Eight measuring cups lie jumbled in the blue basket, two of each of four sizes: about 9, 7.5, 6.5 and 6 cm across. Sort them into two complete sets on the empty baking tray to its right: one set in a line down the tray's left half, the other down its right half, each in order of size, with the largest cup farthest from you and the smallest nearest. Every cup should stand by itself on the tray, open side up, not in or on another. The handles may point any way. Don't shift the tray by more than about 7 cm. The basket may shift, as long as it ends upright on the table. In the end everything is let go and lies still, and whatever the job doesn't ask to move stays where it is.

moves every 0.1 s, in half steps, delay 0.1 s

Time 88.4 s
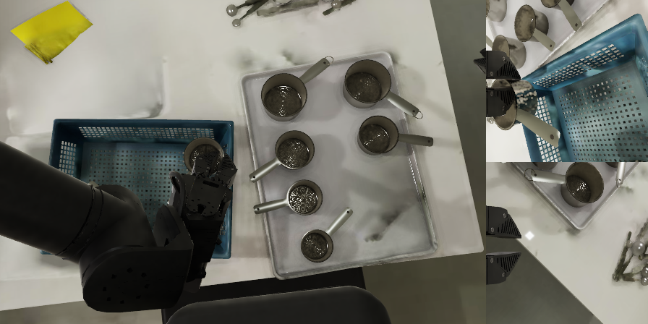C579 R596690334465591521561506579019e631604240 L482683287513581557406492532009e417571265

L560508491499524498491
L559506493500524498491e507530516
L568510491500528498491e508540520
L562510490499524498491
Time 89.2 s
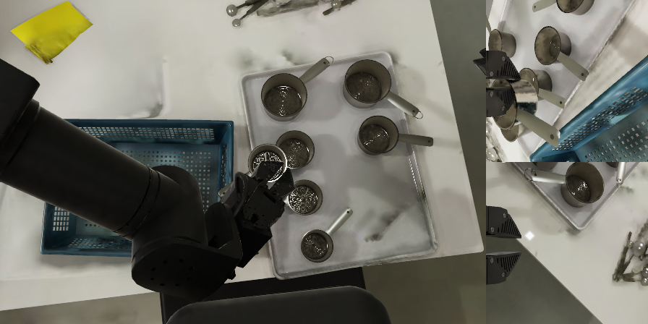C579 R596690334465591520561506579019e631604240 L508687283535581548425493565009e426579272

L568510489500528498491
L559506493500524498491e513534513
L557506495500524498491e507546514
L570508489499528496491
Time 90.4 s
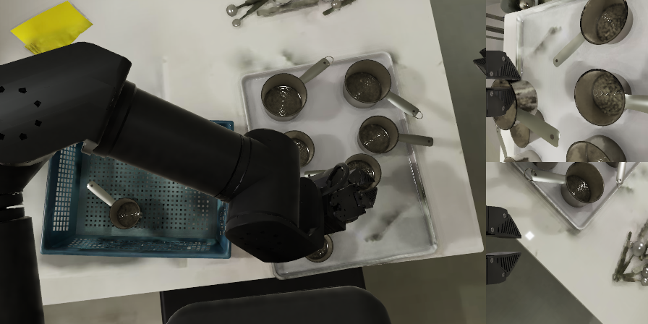C579 R596690334465591520561506579019e631604240 L546693277558579522471494596009e442599277

L558530487499522498491
L553532485497518497491
L536532486495510497491
L519532490494502499491e504576481
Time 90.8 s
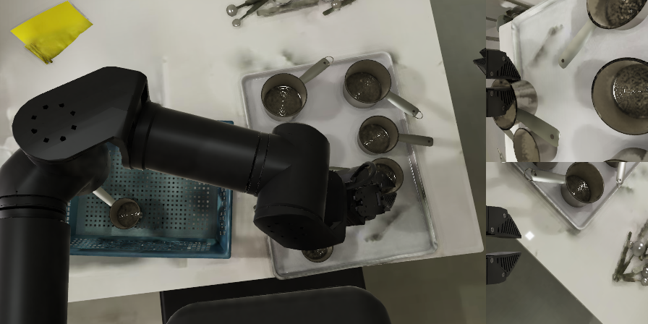C579 R596690334465591520561506579019e631604240 L556699276561578514486493599009e445621276

L508530494
L508524494496502499491e502524492
L505518497e501514494
L503516497
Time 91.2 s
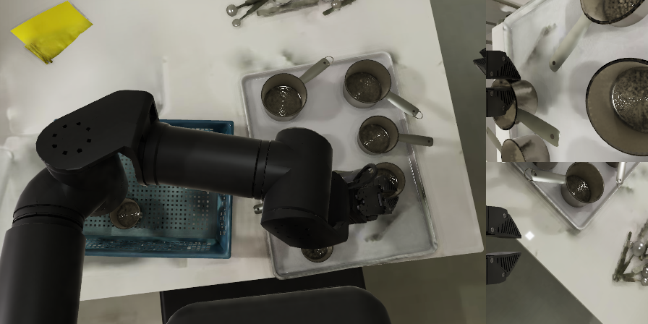C579 R596690334465591520561506579019e631604240 L558704275561578512487495599009e445632273

L503510497
L503508497e500502500
L502508500e500498500
L500512500e500500500
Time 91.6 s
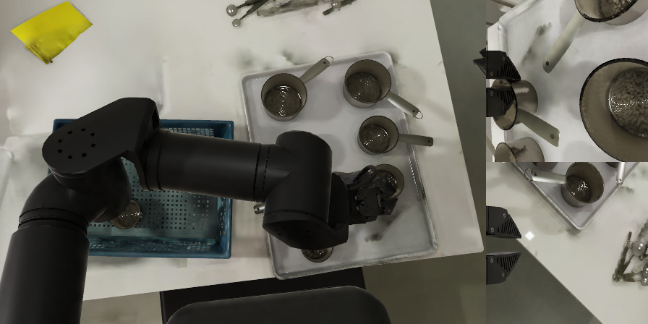C579 R596690334465591520561506579019e631604240 L558706275561578511487496599009e446635272

L498514500
L500508500
L500504500500500500515
L500502498500500500515
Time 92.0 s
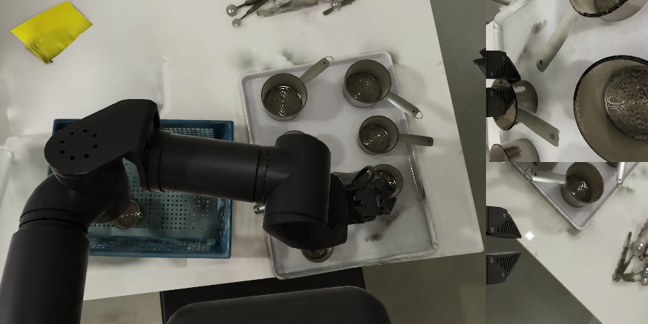C579 R596690334465591520561506579019e631604240 L558708275561578511487495599010e446636271

L499500498500500500513
L498500500500500500505
hold
hold
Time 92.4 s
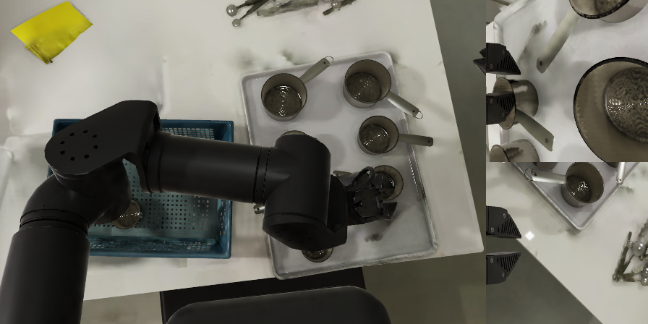C579 R596690334465591520561506579019e631604240 L558708275562578511487495599023e445636271

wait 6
R472500487500498500500 L486484497
R444498475500494502500 L474468496
R431494470501492502500 L469458499
R458494484 L481470502
R457496482501496502500 L467478501
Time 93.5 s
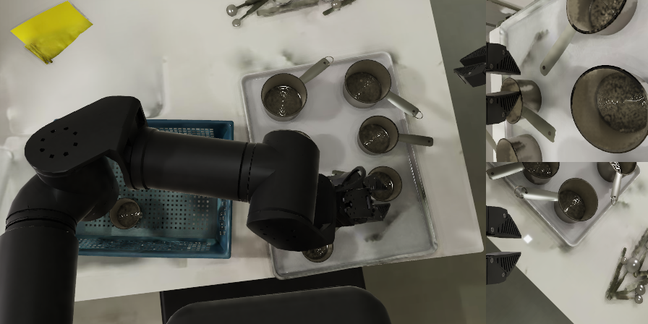C579 R586690330464591519558506581019e631604239 L553703273561578511487496599023e440634272

R446496477501496502500 L445478500
R433496470500492502500 L434474503
R457494482 L461480501
R455494483501496502500 L459486501
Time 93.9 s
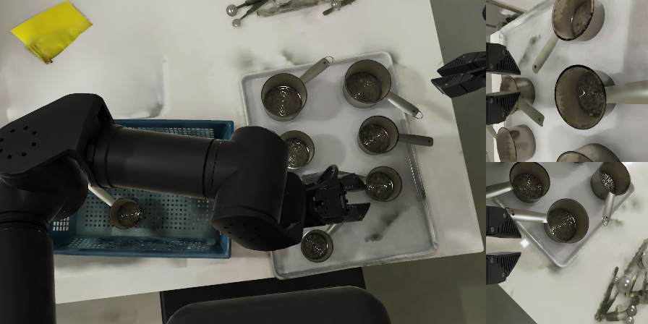C579 R576690325462591518555507583019e631603239 L543699273561578511487496599023e430632272

R444496477503496503500 L443488499
R431496470501492502500 L429488504e430496482
R457498480 L456490502e456500486
R455496481501494502500 L457490498
